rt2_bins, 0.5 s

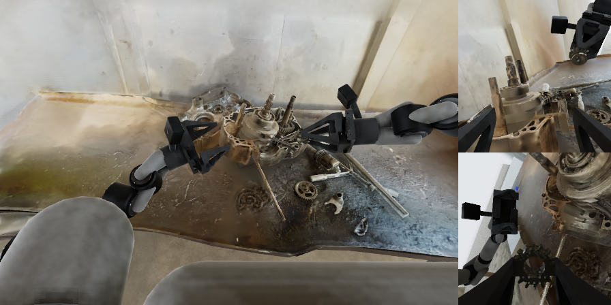R 455 -119 204, 20 93 -29, 42 -35 -84, 34. L 465 84 191, 41 -90 15, -87 -44 -23, 70. Base. Camera 62 58 550, 70 0 -72, 1 -100 0

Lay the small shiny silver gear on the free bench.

0 126 166 128 192 138 135 255 108 97 140 123 97 83 54 128 128 128
